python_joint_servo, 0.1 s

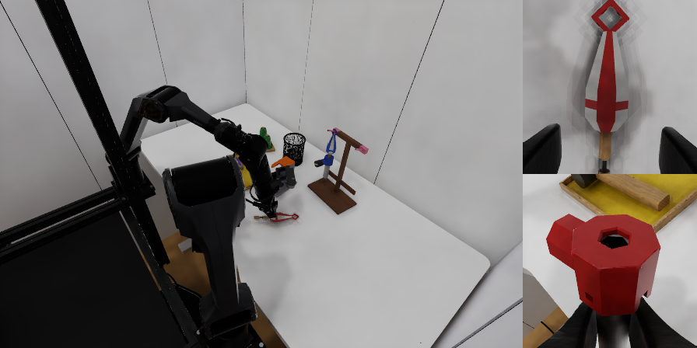R joints 73 94 -13 20 -46 11, 139 -11 92, 46 74 -50, 73 -63 -27, 18. L joints -57 125 -98 9 54 -27, 282 -92 67, 19 -14 -97, -58 -82 0, 53. Camera -83 -512 696, 46 59 -67, 79 -61 0
right.servo_j([1.274, 1.637, -0.234, 0.345, -0.806, 0.189])
right.gripper.move(0.018)
left.servo_j([-0.995, 2.185, -1.710, 0.154, 0.938, -0.465])
left.gripper.move(0.053)

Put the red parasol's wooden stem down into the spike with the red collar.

right.gripper.move(0.000)
left.servo_j([-0.978, 2.241, -1.726, 0.146, 0.908, -0.451])
left.gripper.move(0.052)
